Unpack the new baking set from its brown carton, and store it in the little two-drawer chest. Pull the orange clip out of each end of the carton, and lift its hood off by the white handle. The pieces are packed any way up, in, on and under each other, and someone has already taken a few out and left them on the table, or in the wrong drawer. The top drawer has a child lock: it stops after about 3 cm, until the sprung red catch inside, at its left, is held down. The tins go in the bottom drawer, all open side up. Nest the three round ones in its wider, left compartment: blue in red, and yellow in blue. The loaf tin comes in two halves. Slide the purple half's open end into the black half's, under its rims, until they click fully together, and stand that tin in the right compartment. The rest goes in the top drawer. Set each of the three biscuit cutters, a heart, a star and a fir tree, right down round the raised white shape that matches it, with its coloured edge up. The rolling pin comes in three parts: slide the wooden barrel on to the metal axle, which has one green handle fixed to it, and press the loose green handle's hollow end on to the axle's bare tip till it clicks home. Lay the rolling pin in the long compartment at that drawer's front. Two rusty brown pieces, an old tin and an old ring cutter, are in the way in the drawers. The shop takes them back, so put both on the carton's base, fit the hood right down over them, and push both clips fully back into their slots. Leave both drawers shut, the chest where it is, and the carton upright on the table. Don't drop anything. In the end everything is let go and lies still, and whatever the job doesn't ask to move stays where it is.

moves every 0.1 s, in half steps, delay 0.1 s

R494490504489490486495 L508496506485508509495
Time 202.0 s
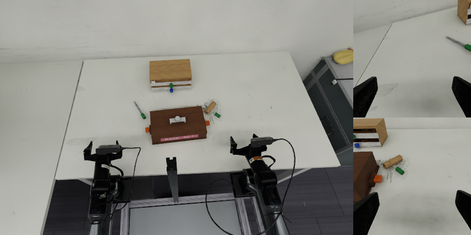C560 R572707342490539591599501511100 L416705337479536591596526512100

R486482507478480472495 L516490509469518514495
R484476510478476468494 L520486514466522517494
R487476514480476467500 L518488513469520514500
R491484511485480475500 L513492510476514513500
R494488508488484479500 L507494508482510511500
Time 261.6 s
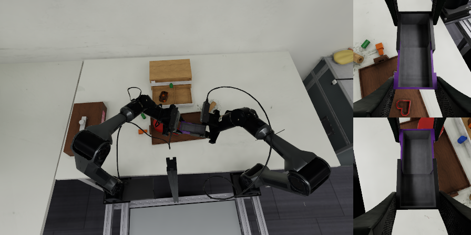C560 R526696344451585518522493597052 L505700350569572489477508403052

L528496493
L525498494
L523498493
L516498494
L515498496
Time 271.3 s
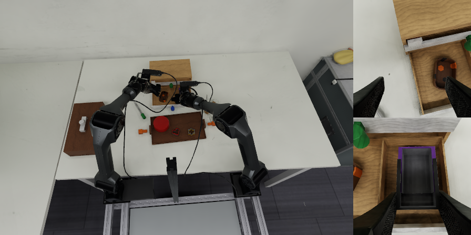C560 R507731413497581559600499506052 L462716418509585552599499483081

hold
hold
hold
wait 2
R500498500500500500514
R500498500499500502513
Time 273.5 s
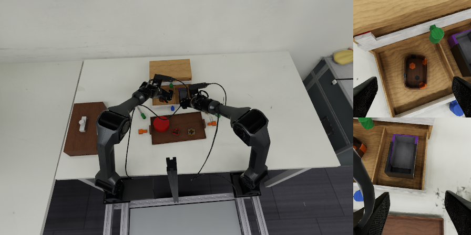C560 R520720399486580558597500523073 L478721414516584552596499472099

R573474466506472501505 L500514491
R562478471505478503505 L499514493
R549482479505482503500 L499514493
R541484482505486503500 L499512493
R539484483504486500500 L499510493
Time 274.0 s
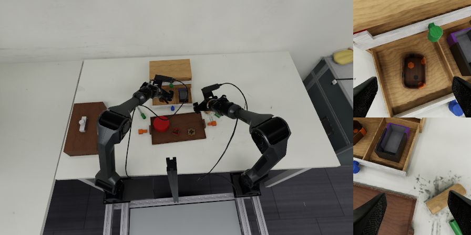C560 R531716392476579557593501537080 L478722414517584552596499471099

R539486483504486500500 L498506495
R539486483504486500500 L499504497
R539488483504488500507
R539488483502488501507
R553486472502482501507
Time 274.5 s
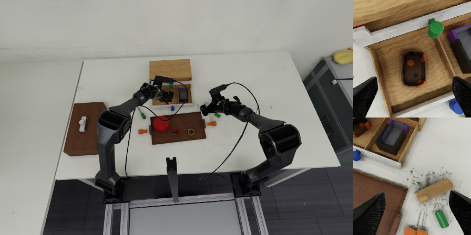C560 R538713389470577557589501546084 L478723413516585551596499471099

R564484461500476500500
R567482454502472501500
R566480451501470503500
R568480448501466503500
R571478447503464503500
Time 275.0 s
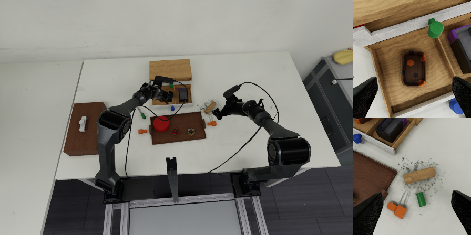C560 R555709382461576553580499560089 L478723413516585551596499471099

R543484460500474504500
R514492474500484504500
R498496486498494504500
R497498492
R496498494
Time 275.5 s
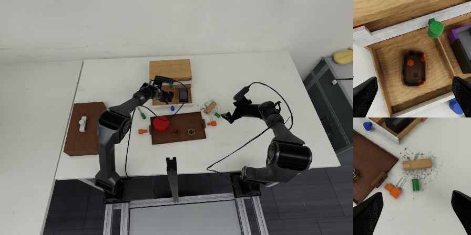C560 R561707377456575549573498568089 L478723413516585551596499471099

R496500494
R496500494
R497500497
hold
hold
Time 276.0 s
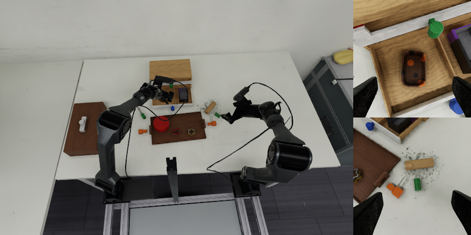C560 R560707376454575548573500569089 L478723413516585551596499471099

hold
L502518510499500502491
L505534518499500502491
L506536520502500501482
L508526526504500500482
L509514528507500499482
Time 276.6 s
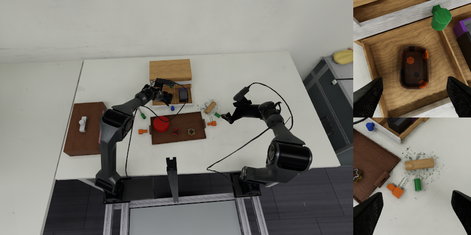C560 R560707376454575549573500569089 L478729413515587548596499471081

L508508530507500499484
L508502526507500499490
L507500523506500496500
L508498521506500496500
L508500521506500496500
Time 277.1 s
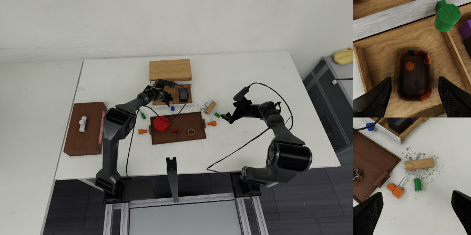C560 R560707376454575549573500569089 L479734416515586548596500471061

L510500522505500498500
L508500521505500498500
L507494519505500498500
L504490515505500498500
L503490512
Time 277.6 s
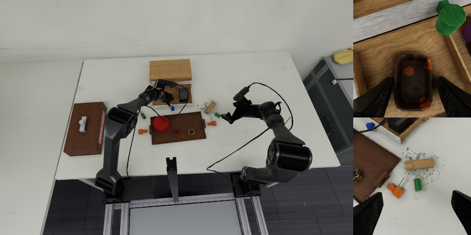C560 R560707376454575549573500569089 L480736418515586548596500471061

L504490511
L504490511
L504490511
L504490511
L503492508
L500496504
hold
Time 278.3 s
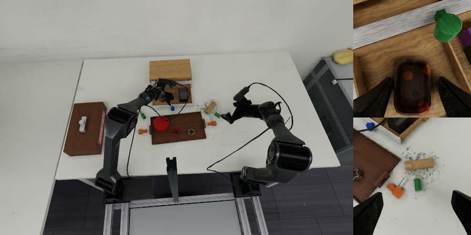C560 R560707376454575549573500569089 L480735419516585550596499471061

hold
hold
L500500500500500500492
L500500500500500500492
L500500500500500500485
L500500500500500500485
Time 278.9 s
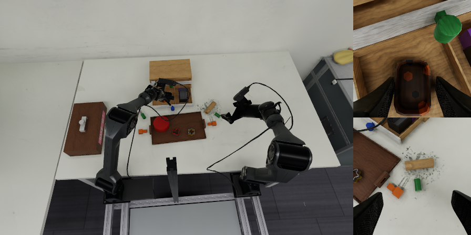C560 R560707376454575549573500569089 L480735419516585550596499471049

L500500500500500500485
L500500500500500500485
L500500500500500500492
L500500500500500500492
L500500500500500500492
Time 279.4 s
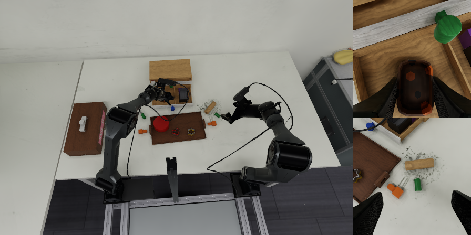C560 R560707376454575549573500569089 L480735419516585550596499471044

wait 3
L502488496500504500490
L505476494500508500490
L507466490500510500490
L510454487500512500490
L520446476500522500490
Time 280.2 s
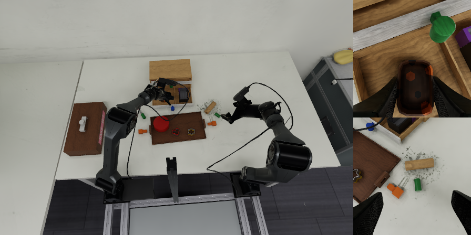C560 R560707376454575549573500569089 L481732418518585549594500467044

L529444465500532500490
L538446456500540500490
L542454447500544500490
L546466440497546501490
L550472435497546501490
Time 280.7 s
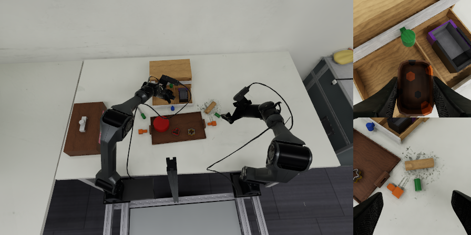C560 R560707376454575549573500569089 L486723413528584546585500448044

L553478432497546501490
L553482432497546501490
L552490431497546501490
L552494429496546500490
L552500429496546498490
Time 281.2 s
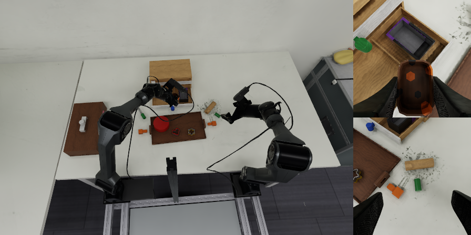C560 R560707376454575549573500569089 L496720402540585535564501423044

L555504428496546498490
L552510429498546499490
L552514429498546499490
L550520430497546501490
L548526434496546500490
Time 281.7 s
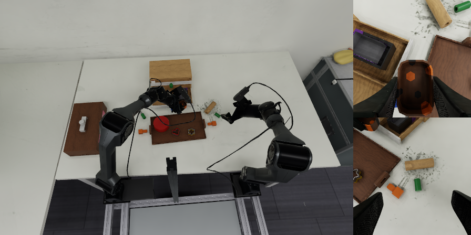C560 R560707376454575549573500569089 L505721392548584523541501409044

L546542433496548500490
L546552433496550500490
L532538449496536500490
L519522463494522499490
L509508476494510499490
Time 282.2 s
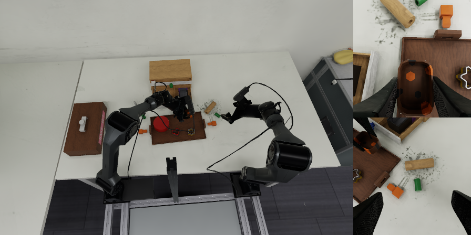C560 R560707376454575549573500569089 L512727384552585510515503401044

L507504481494506499490
L506504483494504499490
L506502483494504499490
L507502485
L505502489
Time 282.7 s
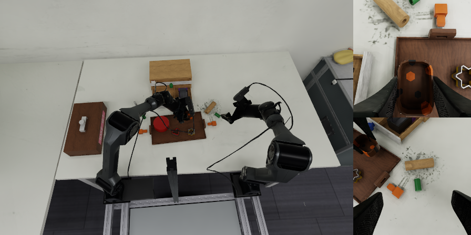C560 R560707376454575549573500569089 L513728382553585507513500401044

L503502495
hold
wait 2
L498512499
L496522498499500502490
L495528497
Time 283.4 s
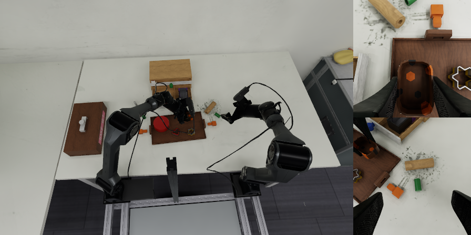C560 R560707376454575549573500569089 L513729381553585506512499401044

L495522497500500504490
L497518501
L498516504
L497520505
L496522505
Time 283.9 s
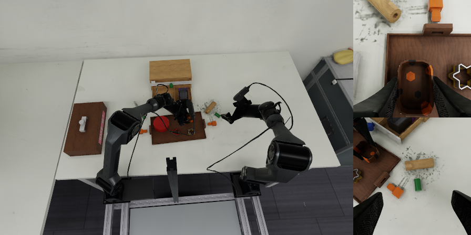C560 R560707376454575549573500569089 L513733380552585504511498401044

L497524503
L497516503
L497510503
L498504504
L498504504
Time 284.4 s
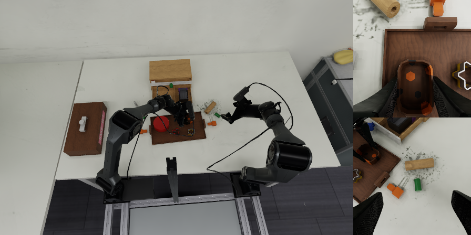C560 R560707376454575549573500569089 L513735380551586504510499401044

L498504504
L498504504
L498502504
hold
hold
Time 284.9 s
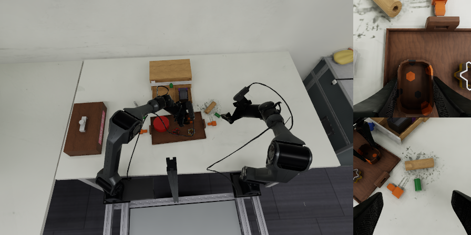C560 R560707376454575549573500569089 L513736380551586505511499401044

hold
L498502499500500500514
L498500499500500500512
L498500499500500500508
hold
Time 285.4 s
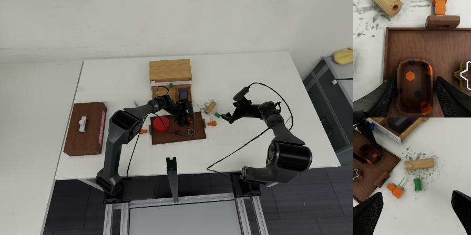C560 R560707376454575549573500569089 L513736380551586505511499401055

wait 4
L487476499
L472454498
L457444493500498500506
L444442492499496502506
L432460484497492505514
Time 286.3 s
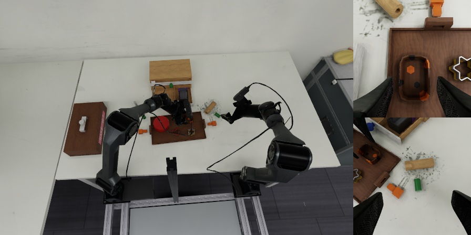C560 R560707376454575549573500569089 L509730380552585506512500401059

L425474481497490507511
L421482479496488509517
L420484478496488509512
L421482479496486509517
L421482479498486510511
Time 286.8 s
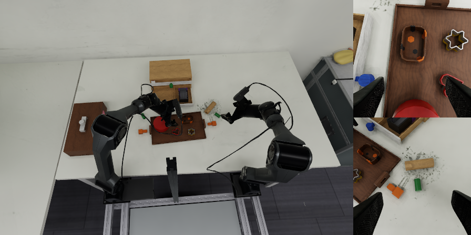C560 R560707376454575549573500569089 L493725376547588509520499402087

L421482479498486510513
L420482478497488507508
L418482478497486507500
L416482477496486509500
L444488483497492507500
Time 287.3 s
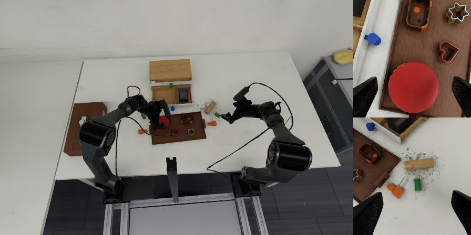C560 R560707376454575549573500569089 L478722373542590512529500404099

L469492490497496505500
L487496494
L494496495
L496498494
L496498494
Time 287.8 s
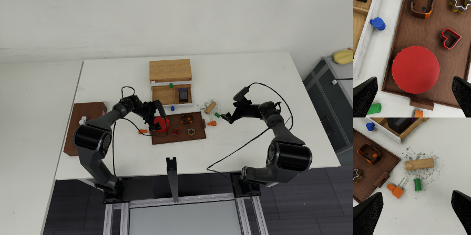C560 R560707376454575549573500569089 L473721372539591513532500405099

L495498496
L497498497
hold
hold
hold
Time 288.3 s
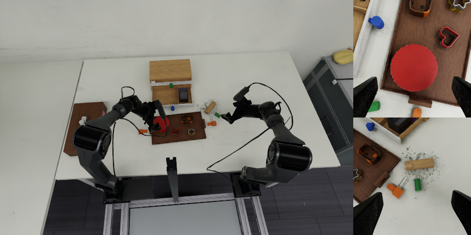C560 R560707376454575549573500569089 L473721371539591512532499405099

hold
L509520504
L515536507
L516542508
L518542508
L518538508
L518534508
L515528507
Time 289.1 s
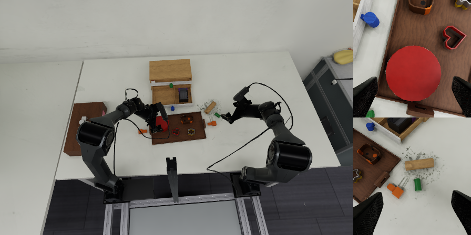C560 R560707376454575549573500569089 L475728372539592512532499405099

L513524506
L510524507
L511524505
L511524505
L511524505
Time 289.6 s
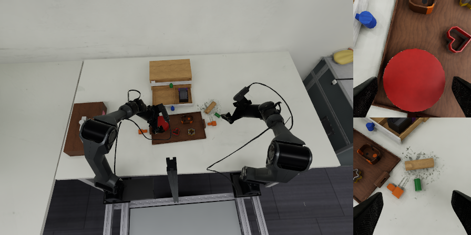C560 R560707376454575549573500569089 L476731372539591512532499405099

L509518504
L507514503
L505510503
L505510503
L505510503
L505510503
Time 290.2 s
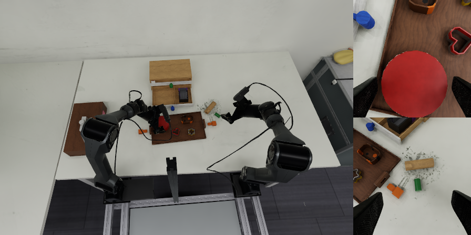C560 R560707376454575549573500569089 L477732373539591512532499405099

L504506502
L502504501
hold
hold
hold
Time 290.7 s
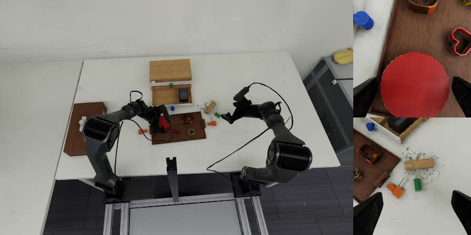C560 R560707376454575549573500569089 L478733373539591512532499405099

hold
L500500500498500499492
L500500500498500499492
L500500500498500499485
L499498502500500500485
L499498502500500500485
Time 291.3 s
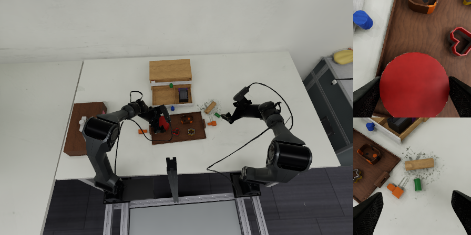C560 R560707376454575549573500569089 L478734373539591512532499405085

L499498502500500500485
L499498502500500500492
L499498502500500500492
L501498503500500500492
hold
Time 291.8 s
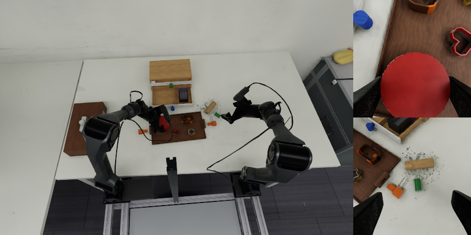C560 R560707376454575549573500569089 L478734373539591512532499405085

hold
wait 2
R484480510489508515500 L500480500
R471460520478516529500 L498462499
R461448526469520539500 L500438500
R458452525469518539500 L501420503502498496490
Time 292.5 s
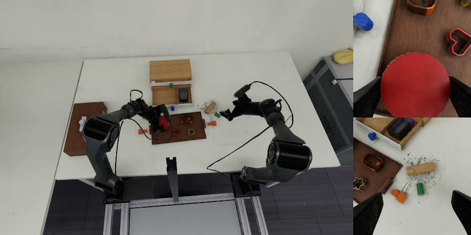C560 R558703379451573547576511564089 L478731373539592511531498405085

R459456523468518536500 L510404520499492482490
R459456523469518534500 L521396536496486470490
R460452525470520537500 L526396545493482462490
R460452525470520537500 L530400545492482459490
R458452525470518537505 L531406543492482459490
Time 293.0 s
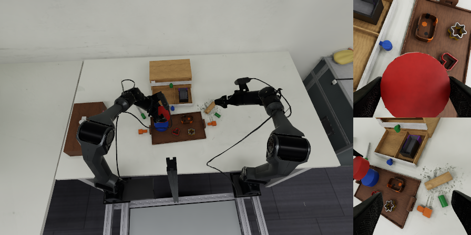C560 R551693384439568541578542546089 L481713379551585512536491407085

R458452525470518537505 L532412541492482461490
R460454525470518537500 L529416542490482460490
R460454524472518538500 L529416542488482459490
R460452525472518538500 L529416542488482459490
R460450525472518538500 L529414542490482460490
